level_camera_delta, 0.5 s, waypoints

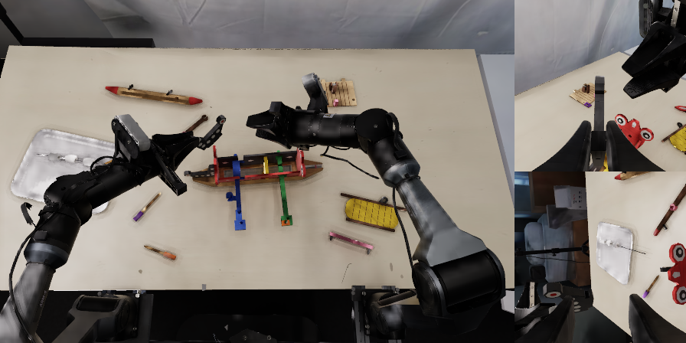R 15 646 330, -87 42 24, 43 90 -3, 37. L -112 624 289, 77 25 59, 63 -12 -77, 9. Camera 933, 2 94 34, 100 -2 0

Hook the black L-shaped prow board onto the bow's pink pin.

R547518507471523487495 L561571477475526539491
